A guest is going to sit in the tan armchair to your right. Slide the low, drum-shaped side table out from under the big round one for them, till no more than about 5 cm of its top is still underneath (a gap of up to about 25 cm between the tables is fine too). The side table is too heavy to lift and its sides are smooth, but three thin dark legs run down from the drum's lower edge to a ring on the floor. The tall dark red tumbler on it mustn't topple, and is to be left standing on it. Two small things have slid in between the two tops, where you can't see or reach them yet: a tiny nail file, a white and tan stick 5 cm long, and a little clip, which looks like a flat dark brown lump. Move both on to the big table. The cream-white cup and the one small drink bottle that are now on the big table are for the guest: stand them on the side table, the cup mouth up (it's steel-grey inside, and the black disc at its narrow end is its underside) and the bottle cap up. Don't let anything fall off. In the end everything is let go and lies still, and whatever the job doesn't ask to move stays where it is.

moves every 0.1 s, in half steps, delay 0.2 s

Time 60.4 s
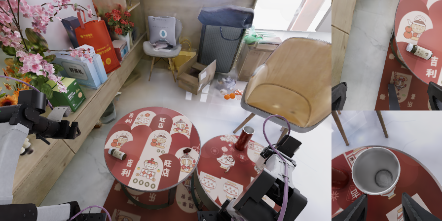C546 R628668334551576540559502419037 L397632339502591541600499498090

R373588492462486544500
R380604498459486544500
R396616498459488541500
R408616500459490538500
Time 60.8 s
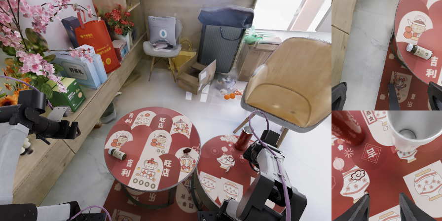C546 R606681334527593526569500427034 L397632339502591541600499498090

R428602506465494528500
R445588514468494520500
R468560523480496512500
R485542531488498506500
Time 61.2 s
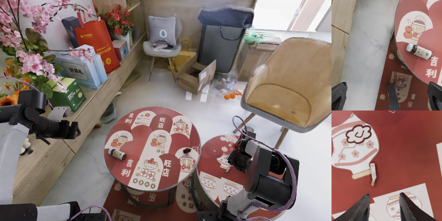C546 R591701332507600501574496433034 L397632339502591541600499498090

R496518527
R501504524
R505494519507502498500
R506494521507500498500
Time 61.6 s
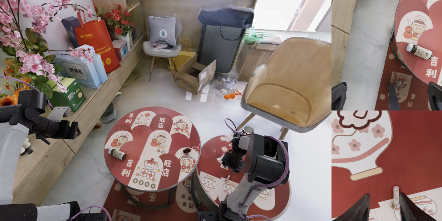C546 R589708333503600493575493434034 L397632339502591541600499498090

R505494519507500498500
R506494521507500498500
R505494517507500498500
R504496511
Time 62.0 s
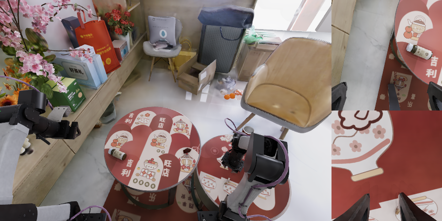C546 R589707335504600494575493434034 L397632339502591541600499498090

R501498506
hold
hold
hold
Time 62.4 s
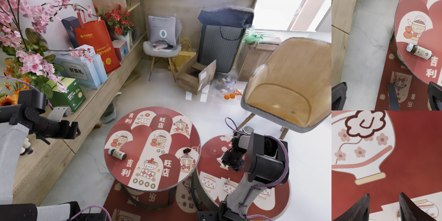C546 R590707336504600496575494434034 L397632339502591541600499498090

R496500479
R491500457500502500500
R486504435500504500500
R484504428
R489512440501504498500
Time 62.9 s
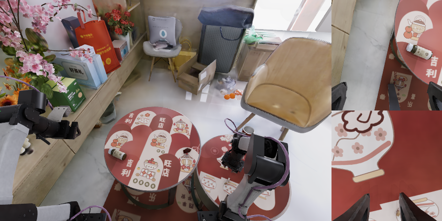C546 R588707331504600496575494434034 L397632339502591541600499498090

R495518452
R500526469
R502532481
R506532492
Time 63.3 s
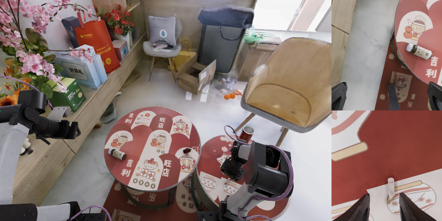C546 R586710323504600495574494433034 L397632339502591541600499498090

R505536494
R503530490
R503520487
R503512487
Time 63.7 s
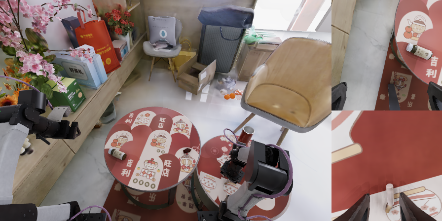C546 R586713324505600498573495432034 L397632339502591541600499498090

R501510486
R498510483496500502495
R498510480495500503495
R497508482495500503495
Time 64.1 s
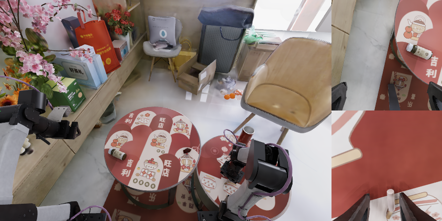C546 R587714324506600499573495432032 L397632339502591541600499498090

R498506490496498502495
R497502495497498500495
R498502496497498500495
R497502497499500502495
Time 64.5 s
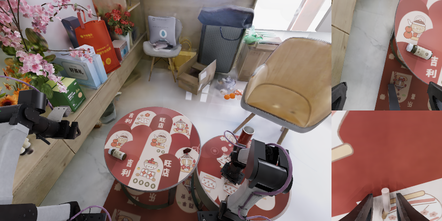C546 R587715322505600497573494432024 L397632339502591541600499498090

R497502497499500502495
R497502497499500502495
R497502497499500502495
R497502497499500502495
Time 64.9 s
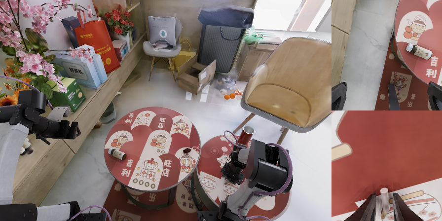C546 R587715322505600497573494432018 L397632339502591541600499498090

R497502497499500502495
R497500497500500500495
R497502497500500500495
R498502499500500500495
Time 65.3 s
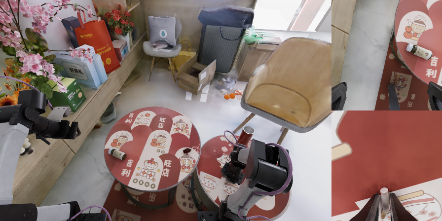C546 R587715322505600497573494432010 L397632339502591541600499498090

R498502499500500500495
R498502499500500500495
R498500499500500500495
R498502499500500500508
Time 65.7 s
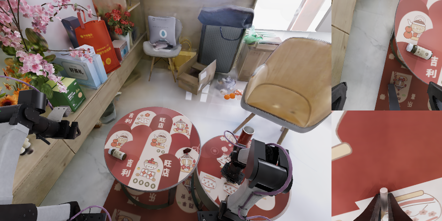C546 R587715322505600497573494432007 L397632339502591541600499498090

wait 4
R494474501
R491448505500498500500
R472420519498490499500
R459398541501482498500
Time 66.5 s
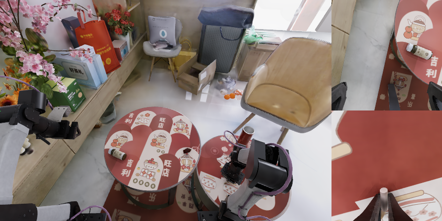C546 R586714321504600495573494432008 L397632339502591541600499498090

R428400560504474498500
R405410557502470501500
R379426548501468506500
R367434547502468507500
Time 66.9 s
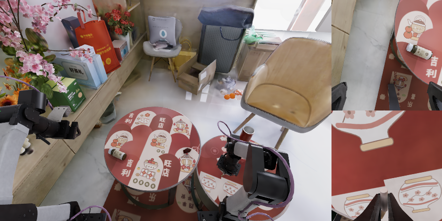C546 R575701331505600499584495446008 L397632339502591541600499498090

R358444539502468510500
R353452533502468510500
R351466516500468510500
R350470507500468510500
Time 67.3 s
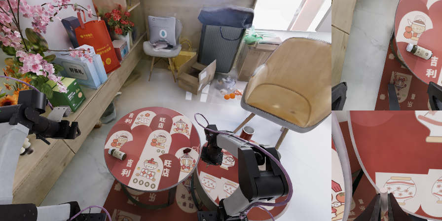C546 R552693338501600501595500469008 L397632339502591541600499498090

R356480497501468506500
R363486495500468503500
R390500493501474498500
R413512496501478496500
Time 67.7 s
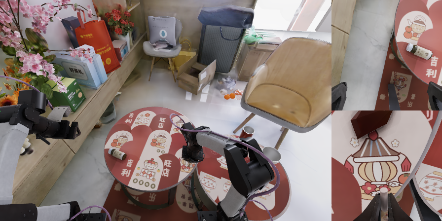C546 R527692337497600500600503493008 L397632339502591541600499498090

R448522501502488494500
R466528511505494497500
R482524519508500499500
R487520523510502500500
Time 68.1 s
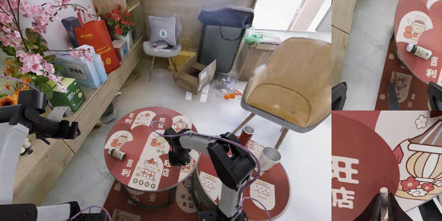C546 R516698333500600495600500506008 L397632339502591541600499498090

R494510521510502500500
R497504516508502499500
R499496514508502499500
R500496513508502499500
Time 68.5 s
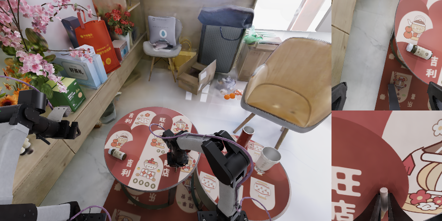C546 R514701335500600496600501506008 L397632339502591541600499498090

R500496513507502498517
R500496513507504498517
R501496511507504498511
R504496508505504497500
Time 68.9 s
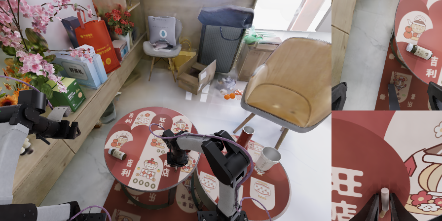C546 R514701335499600497600501506024 L397632339502591541600499498090

R502496507
R502496504
R500496503
R499496502
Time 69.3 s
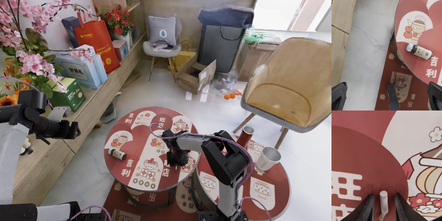C546 R515701336501600499600499504024 L397632339502591541600499498090

R497496500
R497496500
R497496500
R497496500
R497496500
R497496500
R497496500
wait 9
R503472503 L508520506491490492500
R509446502 L516538513481480485500
R529416505505504504509 L526566521469464475491
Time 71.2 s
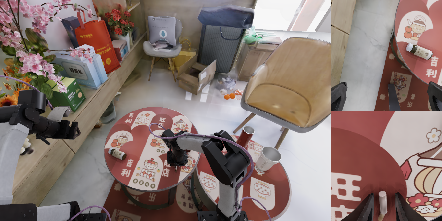C546 R515701336501600499600499504024 L397632339502591541600499499090

R549402503505506504509 L535584526461452469491
R587402504503510503516 L545596526455442466487
R611408505503512503511 L551602526452434464492
R631420506503516500516 L561606526451428463489
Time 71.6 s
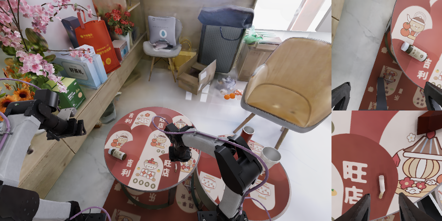C546 R519685339496600506600504500037 L401643343507596526598488517078

R640430505504516498511 L565606527449424464493
R645440502505518494515 L571606524450422467490
R646446500506518492510 L572606522450422470494
R648450499509518492515 L570602515450424473500
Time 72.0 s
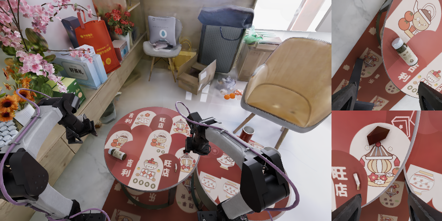C546 R541671342496599512599506486057 L411659348518598504584482551065

R651450498510518490510 L566598510450428473500
R652452494512520489513 L558584501454436478500
R651450491513520487508 L552574496457444480500
R648450486515520484505 L543556491464454484500
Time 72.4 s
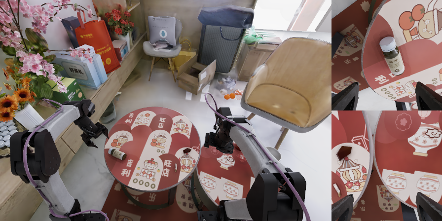C546 R566662342501598519595505469075 L420675352531595491560488579063

R645448483517520483500 L536544488469462488500
R633448482517518483500 L525528485476474491500
R628446482517516483500 L518518484482484493500
R607452486517512483500 L512512482485492496500
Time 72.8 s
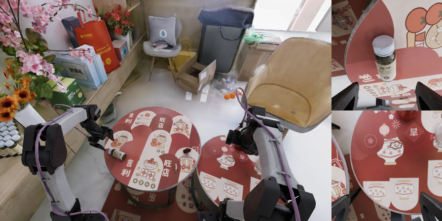C546 R590653339511596527588503453080 L425682353538592487543495590063

R591456489515508484500 L509510479485496496500
R569466494513504487500 L509510479487498497500
R558468501514502489500 L508510478487498497500
R536480509512498492500 L506510479487498497500
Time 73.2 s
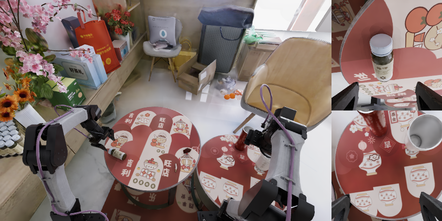C546 R605646334521593531583500445080 L425682354539591487541495591063

R523488513509496495500 L504506483488498498500
R515490517508496496500 L503502487493500499500
R515492517507496495500 L502498491
R516492515507498495500 L501498496
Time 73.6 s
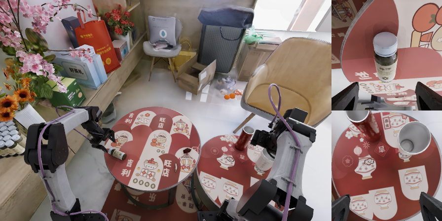C546 R608645333522592533583500445080 L426683352540590483540499592063

R514494514507498495500
R513494513505500497500
R510496510
R507500508
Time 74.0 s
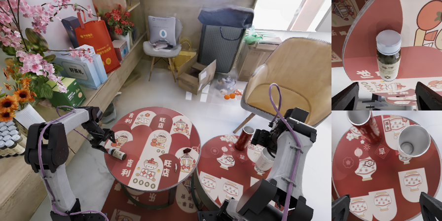C546 R609644334523591535584500445080 L426683351541590482540500592063

R505504504
R502506501
R500506500
R498504499
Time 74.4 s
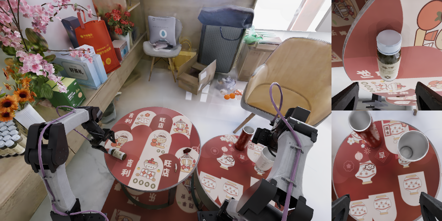C546 R610643335524590536584500445080 L426683351541590482540500592063

hold
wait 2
L508514499500498500500
L518530497500496500500
L528546497502494501500
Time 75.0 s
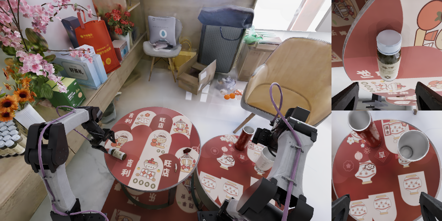C546 R610643335524590536584500445080 L426683351541590482540500592063

L535552505504492501500
L532552511507492501500
L529550515508492499500
L523548516508494499500
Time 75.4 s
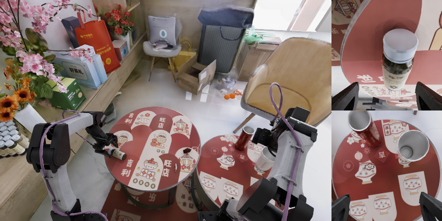C546 R610643335524590536584500445080 L431691347540590480540503592063

L520546516507496498500
L515532517507496498500
L512520517506496499500
L507510516506496499495
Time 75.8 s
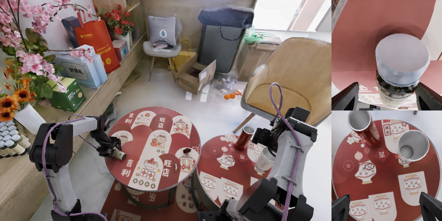C546 R610643335524590536584500445080 L434697347540590481539502592063

L506506515504498498495
L504506511503498500494
L502506510501498498494
L504504508501498498494
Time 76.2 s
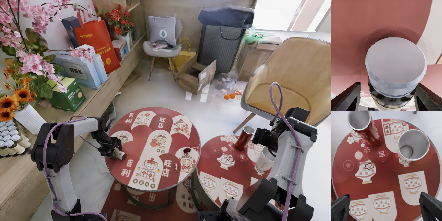C546 R610643335524590535584500445080 L434697348540590483538501593057

L502504507501498498494
L501500506503500500494
L502498504503500500494
L500498503500500500494
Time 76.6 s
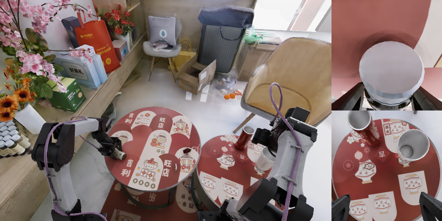C546 R610643335524590535584500445080 L434698348541590484537500593049

L500498500500500500494
L500498500500500500494
L500498500500500500494
L500498500500500500494
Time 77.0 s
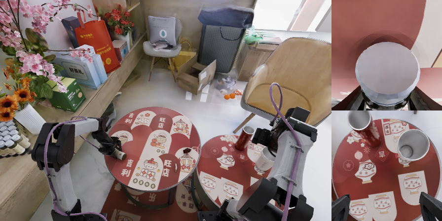C546 R610643335524590535584500445080 L434698349541590484537500593041

L500498500500500500494
L500498500500500500494
L500498500500500500495
L500498500500500500495
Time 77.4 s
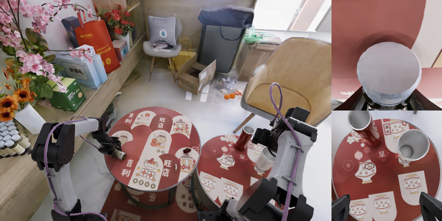C546 R610643335524590535584500445080 L434698349541590484537500593037

L500498500500500500507
hold
hold
hold
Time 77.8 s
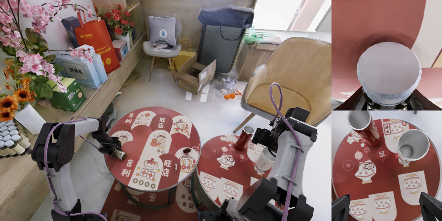C546 R610643335524590535584500445080 L434698349541590484537500593037

L502474501500502500490
L503450500
L513426503508510499490
L522412502514516499490
L545408505524532496490
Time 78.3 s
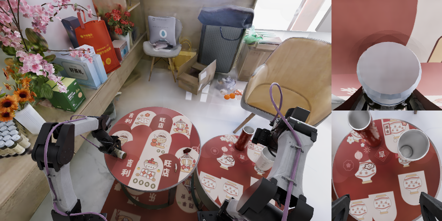C546 R610643335524590535584500445080 L435695350541590484537500593037

L561410511533544494490
L583426515542556493490
L594438517548564492490
L606446524553568492490
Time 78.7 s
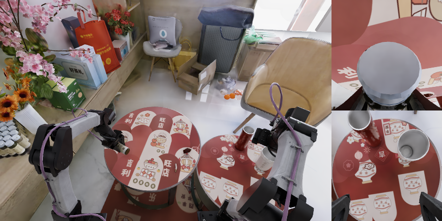C546 R610643335524590535584500445080 L444684351540591488553488584037

L614450533560568489490
L624452541565568486490
L631456542567568484490
L639458541568568483490
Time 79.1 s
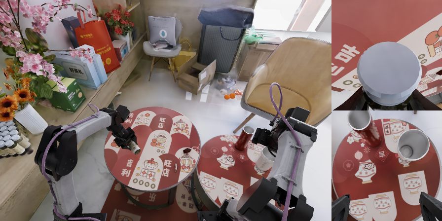C546 R610643335524590535584500445080 L463679351541591491577471557037

L649464538568568483490
L655474531566568482490
L660480524566566479490
L665480515567566477490
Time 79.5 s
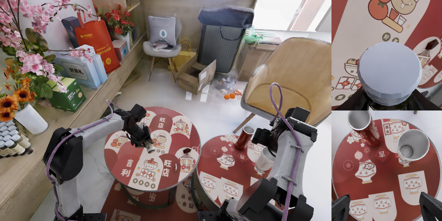C546 R610643335524590535584500445080 L485675351547588498587454517037

L669474511570564474490
L675470503571562470490
L677468497570562467490
L677468489572560465490
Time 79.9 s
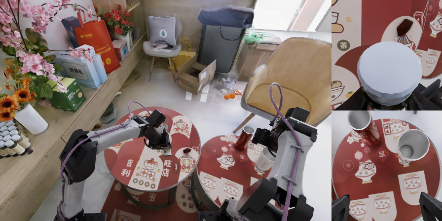C546 R610643335524590535584500445080 L509676346555584500582447476037

L676468483571560463490
L672468472574558460490
L673466465574556457490
L669470459576556454490
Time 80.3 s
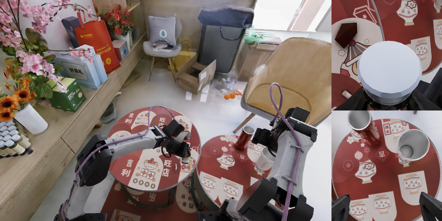C546 R610643335524590535584500445080 L533678337564577500562449440037

L670470458577554452490
L661476460580552449490
L653480464581550447490
L631488478577544449490
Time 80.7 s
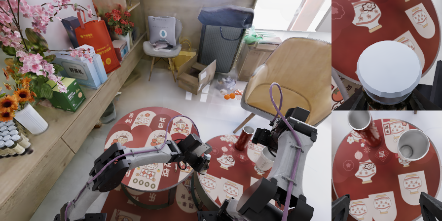C546 R610643335524590535584500445080 L556684325573568497533461414037

L616492491574538450490
L589496508565526455490
L571496517554518459490
L555488524542510464490
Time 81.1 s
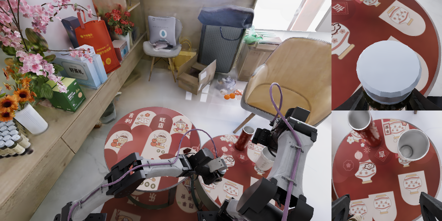C546 R610643335524590535584500445080 L570694317580559495507482402037

L547480525532506467490
L541460523526502467490
L536446522522500469490
L535438521520500470490
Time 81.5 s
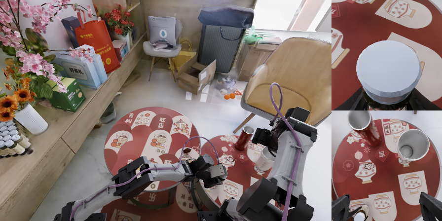C546 R610644335524590535584500445080 L572702318582557497502491400037

L530440520517500473490
L529444518516500474490
L527446517516500477490
L526448516513498477490
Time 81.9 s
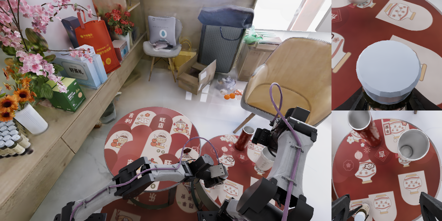C546 R610644335524591535584500445080 L574701318584555497501494400037

L521456515512498479490
L517464511508498483490
L512474507506500489490
L507484503502500494490
